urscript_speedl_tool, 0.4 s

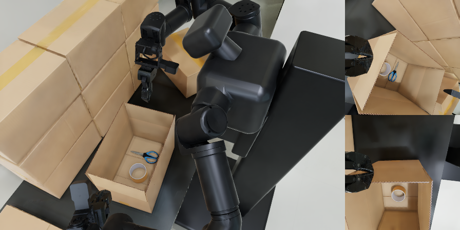R -120 896 688, -9 96 -28, -30 -29 -91, 0. L -245 884 269, -4 73 69, 99 -6 12, 0. Camera 1229, 0 83 56, 100 1 0

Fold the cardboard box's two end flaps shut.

speedl(in_tool([-0.001, -0.013, 0.044, -0.02, 0.00, -0.01]), a=5) # right
rq_move(255) # right
speedl(in_tool([-0.015, 0.014, 0.050, -0.06, -0.02, 0.04]), a=5) # left
rq_move(255) # left
